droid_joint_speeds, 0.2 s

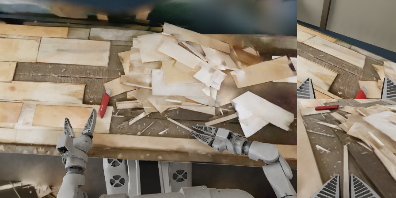R joints -133 -40 32 -124 20 -3 53, 272 -223 36, 43 69 -58, 85 -53 0, 17. L joints 142 -18 -10 -167 -17 31 -11, 344 272 177, 92 3 -40, 16 -94 29, 119. Camera 86 14 1151, 30 -3 -95, -7 -100 1

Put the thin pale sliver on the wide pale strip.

[0.06, -0.02, -0.09, 0.06, -0.03, 0.02, -0.03, 0.86, 0.00, 0.00, 0.00, 0.00, 0.00, 0.00, 0.00, 0.01]
